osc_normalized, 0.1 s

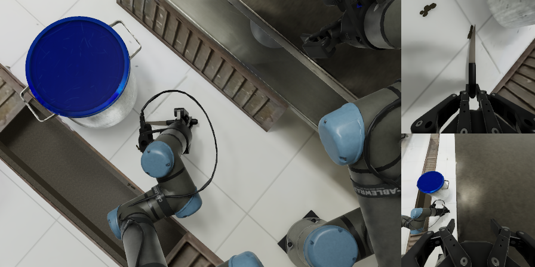R 377 -433 568, 48 -2 -88, -1 -100 2, 87. L 489 -184 29, 20 -45 -87, 72 -54 44, 18. Camera 282 -38 1436, 11 -11 -99, -69 -73 0

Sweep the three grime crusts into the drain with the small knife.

[0.000, 0.000, 0.000, 0.000, 0.000, 0.000, -0.99, -0.018, 0.024, 0.002, 0.000, 0.000, 0.000, 1.00]
